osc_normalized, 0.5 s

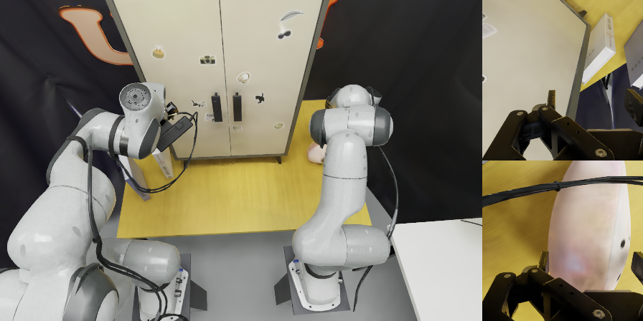R 566 -519 123, -9 20 -98, -86 48 18, 87. L 448 230 523, 43 8 -90, -58 78 -22, 76. Camera -154 -5 1313, 49 -3 -87, -7 -100 -1

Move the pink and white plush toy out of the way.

[-0.021, 0.047, -0.221, 0.005, 0.005, -0.008, -0.09, 0.046, 0.416, -0.187, -0.179, 0.170, 0.265, -0.71]
